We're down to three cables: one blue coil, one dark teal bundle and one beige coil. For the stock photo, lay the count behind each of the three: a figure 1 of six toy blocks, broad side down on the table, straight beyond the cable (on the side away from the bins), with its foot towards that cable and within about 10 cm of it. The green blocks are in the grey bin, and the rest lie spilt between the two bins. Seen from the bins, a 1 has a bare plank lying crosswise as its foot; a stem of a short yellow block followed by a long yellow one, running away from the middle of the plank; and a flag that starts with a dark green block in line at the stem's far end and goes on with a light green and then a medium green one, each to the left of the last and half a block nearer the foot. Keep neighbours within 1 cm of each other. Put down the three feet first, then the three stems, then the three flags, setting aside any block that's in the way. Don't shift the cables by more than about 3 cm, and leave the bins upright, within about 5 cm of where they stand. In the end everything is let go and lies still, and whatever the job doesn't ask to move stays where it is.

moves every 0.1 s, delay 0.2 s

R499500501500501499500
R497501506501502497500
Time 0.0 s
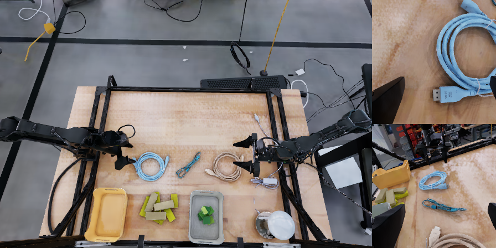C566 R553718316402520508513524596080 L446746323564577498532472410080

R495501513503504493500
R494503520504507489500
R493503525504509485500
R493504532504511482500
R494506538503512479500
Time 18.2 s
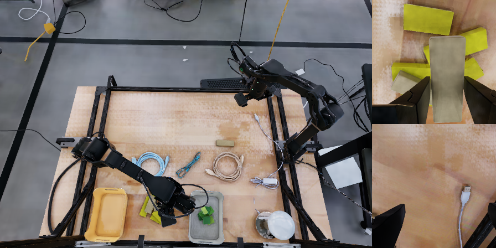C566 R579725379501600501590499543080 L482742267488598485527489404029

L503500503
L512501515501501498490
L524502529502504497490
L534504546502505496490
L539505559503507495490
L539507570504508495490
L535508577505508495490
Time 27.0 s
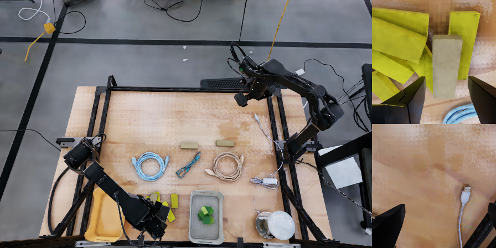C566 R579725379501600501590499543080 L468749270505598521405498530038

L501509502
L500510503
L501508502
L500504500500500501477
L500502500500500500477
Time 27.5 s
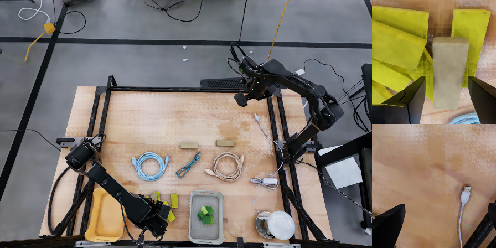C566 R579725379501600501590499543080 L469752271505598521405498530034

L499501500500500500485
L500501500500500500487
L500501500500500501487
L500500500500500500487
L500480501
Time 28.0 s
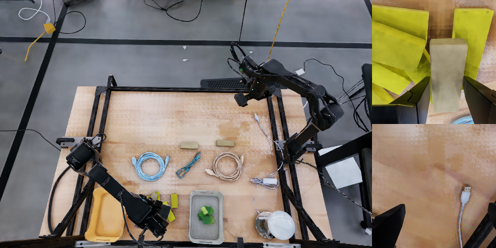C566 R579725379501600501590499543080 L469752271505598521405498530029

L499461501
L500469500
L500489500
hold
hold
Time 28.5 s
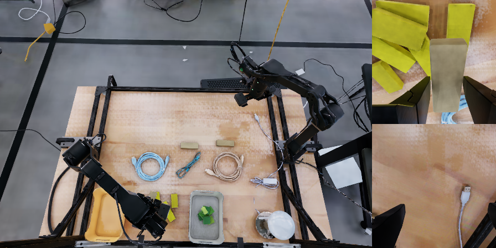C566 R579725379501600501590499543080 L469742271505598521405498530029

hold
L501500503500498500490
L504501512500491500490
L508502526499482500490
L511503539498472500490
L511504550498464500490
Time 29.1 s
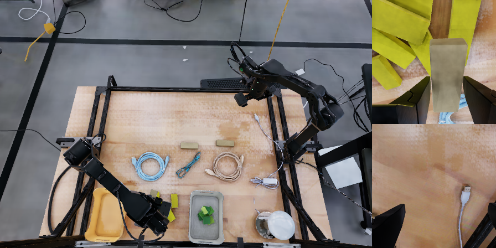C566 R579725379501600501590499543080 L470743276503598522402498519029

L509503556498459500490
L505505562499455501490
L502504565499451500490
L496504564500450500490
L491504561500450500490
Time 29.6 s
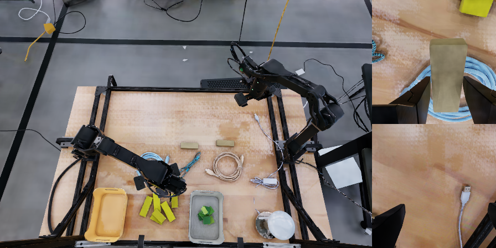C566 R579725379501600501590499543080 L474745308487598515419499441029

L487505556500452501490
L484504551500456501490
L483503543500461501490
L484503534500468501490
L487502524500475501490
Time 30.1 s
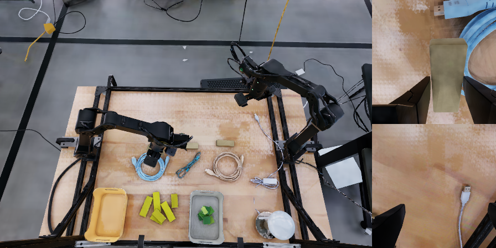C566 R579725379501600501590499543080 L468746332478598504478499403029

L492501514501485501490
L496500505500494501490
hold
hold
hold
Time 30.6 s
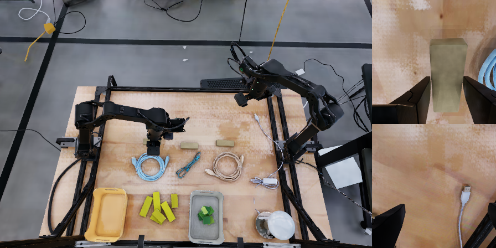C566 R579725379501600501590499543080 L465747338477597499501500400029

hold
L500506500500501500490
L501512500
L500516500
L501515500500501500490
L501511500
L501508500
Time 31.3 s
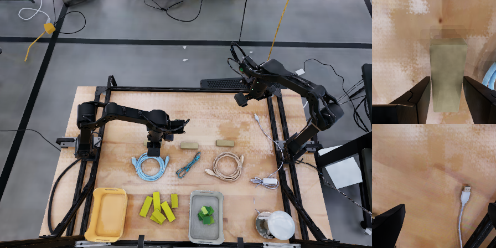C566 R579725379501600501590499543080 L465752338477597499500499400029

L500505500
L500504500
L500502500500500500514
L499501500500500500510
L500500500500500500507
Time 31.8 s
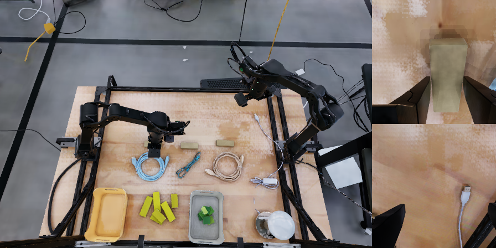C566 R579725379501600501590499543080 L465755338477597499500499400034

hold
hold
hold
L500485500
L500470500
L501462494
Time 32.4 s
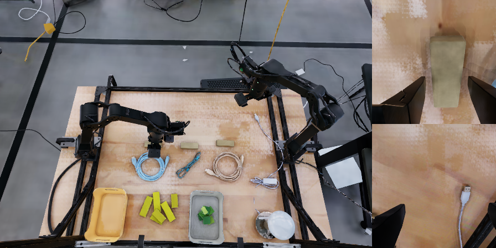C566 R579725379501600501590499543080 L465751338477597499500499400038

L501462488
L501477491
L501492497
hold
hold
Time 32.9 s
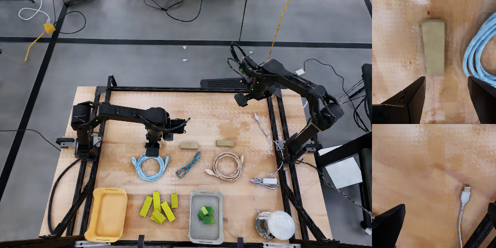C566 R579725379501600501590499543080 L466740335477597500500499400038

hold
hold
L504499496500502499500
L513498483500506498500
L525497465500512496500
L533495445500517495500
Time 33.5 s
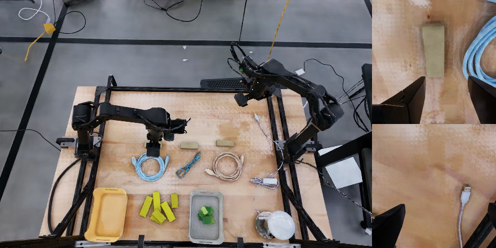C566 R579725379501600501590499543080 L468739333478598500496500400038

L534494428499521494500
L529494413498523493500
L520494403497524493500
L508495399497524493500
L497496403497523494500
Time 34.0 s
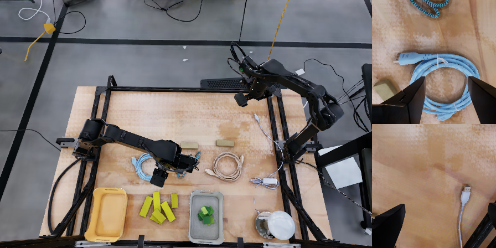C566 R579725379501600501590499543080 L482737291491600504456500410038

L489497415496519495500
L486498435497514497500
L489499462498509498500
L495499485499504499500
L499500498
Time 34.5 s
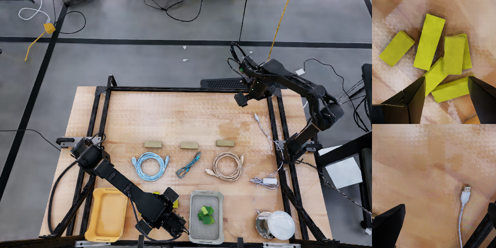C566 R579725379501600501590499543080 L477736258498600501434499425038

hold
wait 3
L500506500
L500512499
L500516500500499501500
L499516499
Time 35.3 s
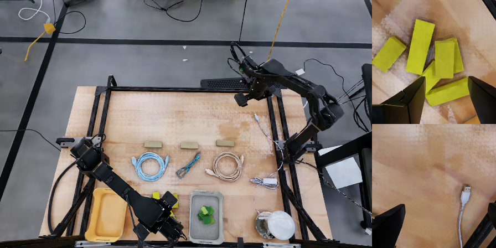C566 R579725379501600501590499543080 L478738258498600501434499424038

L499516500
L500515499500499500500
L500515500
L499512500
L500512500
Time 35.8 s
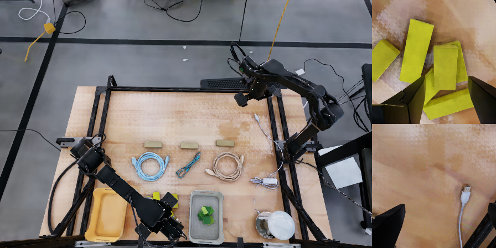C566 R579725379501600501590499543080 L477747258497600501435499424038

L500513500
L500509501
L499508500
L500509499
L500510500
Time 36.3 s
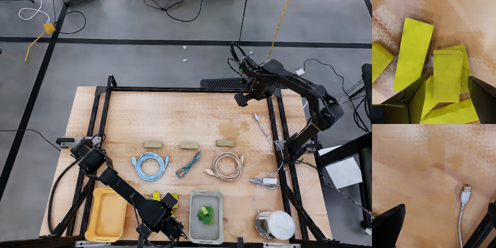C566 R579725379501600501590499543080 L477751258497600501435499424038

L500508500
L499504500501499500475
L499502500500499500475
L501500500500500500484
L500500500500500500487
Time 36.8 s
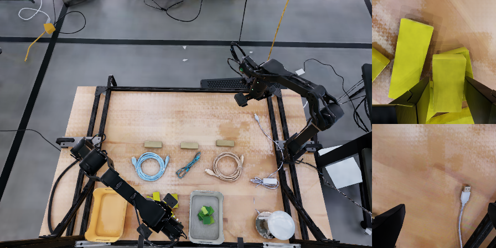C566 R579725379501600501590499543080 L477754258497600501436499423027

L501500500500500500487
L500500500500500500487
L500485499
L500470500
L499462506
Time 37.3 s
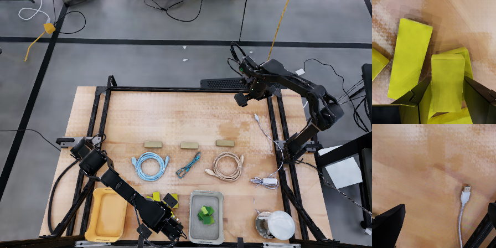C566 R579725379501600501590499543080 L477753258497600501436499423027

L498461512
L500477509
L500492503
hold
hold
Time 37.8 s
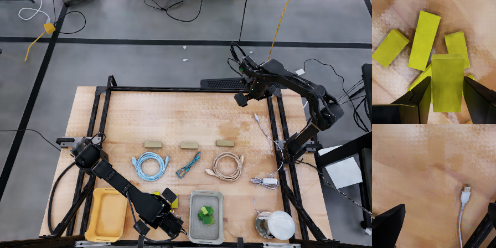C566 R579725379501600501590499543080 L477739261497600501436499423027

hold
hold
L502500503500498500490
L504501510500493500490
L507501520500487500490
L510502529500479500490
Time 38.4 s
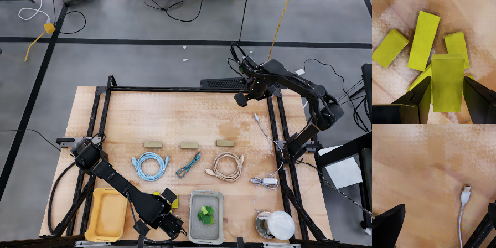C566 R579725379501600501590499543080 L477739262497600501438499421027

L512503538500473500490
L512503546500468500490
L510504553500463500490
L507505558500460500490
L503505561500457500490
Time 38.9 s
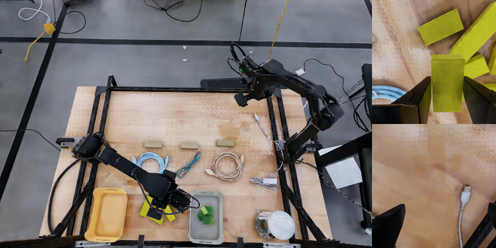C566 R579725379501600501590499543080 L483740282497600500482499402027

L498506563500455500490
L493506563500454500490
L489507562500454500490
L484508559500455500490
L480508554500456500490
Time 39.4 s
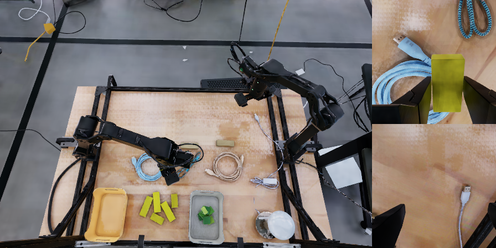C566 R579725379501600501590499543080 L481744316497600499563501422027

L478508549500458500490
L476508543500461500490
L477508537500465500490
L479506530500470500490
L482505523500476500490
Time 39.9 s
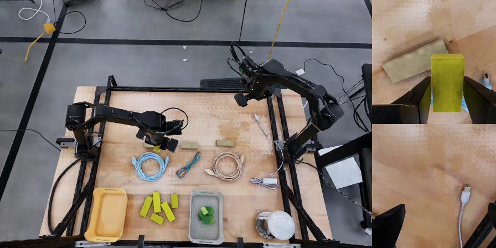C566 R579725379501600501590499543080 L470747338498600498598502479027

L486504516500482499490
L491503508500490500490
L497500503500496500490
hold
hold
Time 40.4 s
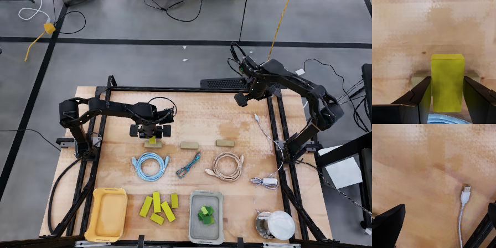C566 R579725379501600501590499543080 L465749344498600498600502501027

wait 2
L501502506
L500503512
L500504515500501500490
L500504514
L501503510
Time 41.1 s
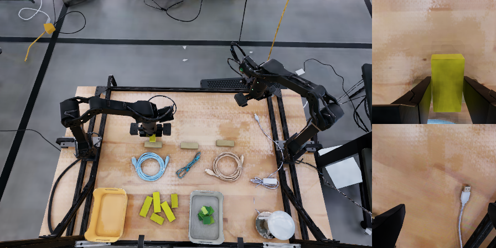C566 R579725379501600501590499543080 L465750348498600498600502500027

L500508504
L501512500
L499516499
L500509499
L499506499
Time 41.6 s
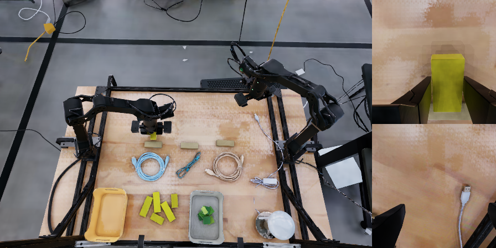C566 R579725379501600501590499543080 L466754350498600498600502500027

L500505499
L500506498
L500504499
L500502499500501500514
L499501500500501500510
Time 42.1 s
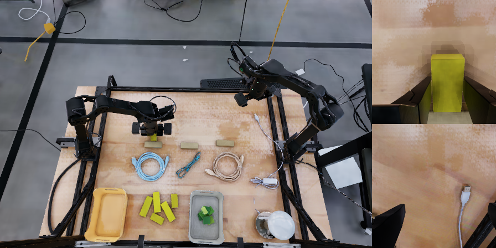C566 R579725379501600501590499543080 L466756349499600498600501500027

L500500501500500500508
hold
hold
hold
L500485500
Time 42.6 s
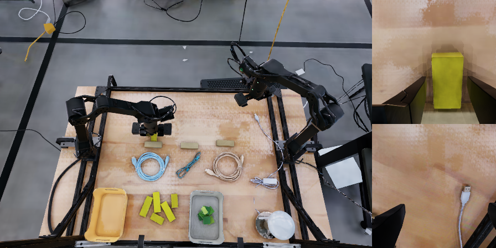C566 R579725379501600501590499543080 L466756349498600498600502499036

L500470499
L501462494
L500462488
L501477491
L500493497
hold
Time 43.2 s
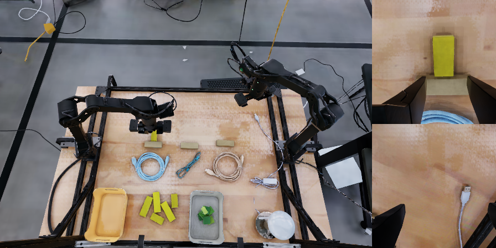C566 R579725379501600501590499543080 L466741346498600498600502499036

hold
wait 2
L503500497500503500500
L511498487500512500500
L522496474500523500500
L530494459500533499500
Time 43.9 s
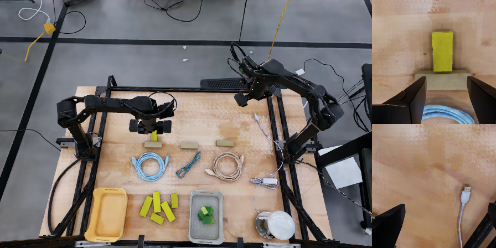C566 R579725379501600501590499543080 L469741343498600498599502489036

L534493444500541499500
L534494430500548500500
L529495418501552500500
L521496409500555500500
L510497404500555499500
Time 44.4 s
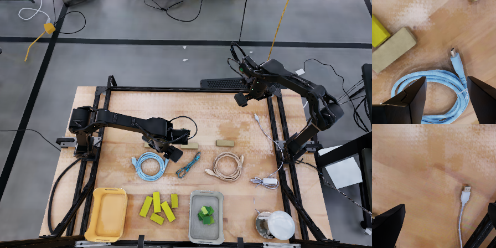C566 R579725379501600501590499543080 L483739315498600499570501428036

L499498403500554500500
L489500407500551500500
L483501417500546500500
L479502433500538500500
L482501449500528499500
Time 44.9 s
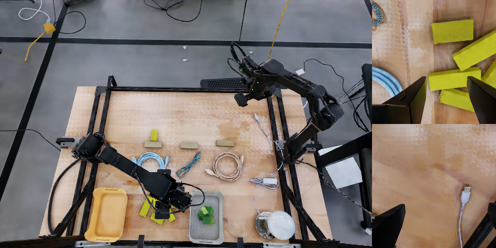C566 R579725379501600501590499543080 L481739269497600501486500401036

L488501470500516500500
L495500489500506500500
L499500499
hold
hold
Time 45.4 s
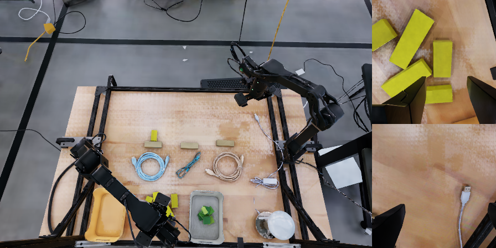C566 R579725379501600501590499543080 L475740255497600501460500408036

hold
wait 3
L500506500
L500512499
L500515500
L500516500
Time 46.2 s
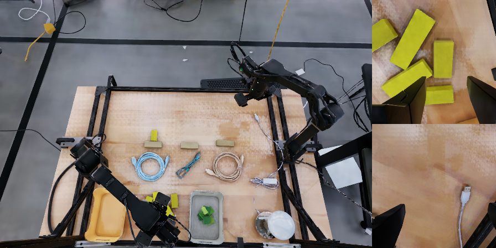C566 R579725379501600501590499543080 L475742255498600500460500408036

L500516500
L500516500
L500516500
L500512500
L500512501
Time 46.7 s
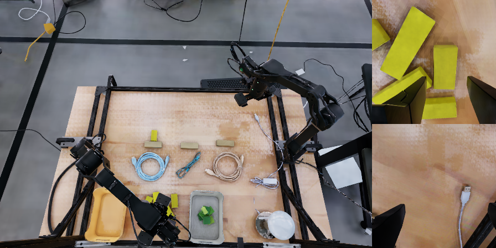C566 R579725379501600501590499543080 L475749255498600500460500408036

L500514500
L500509500
L500508500
L500509499
L500510500
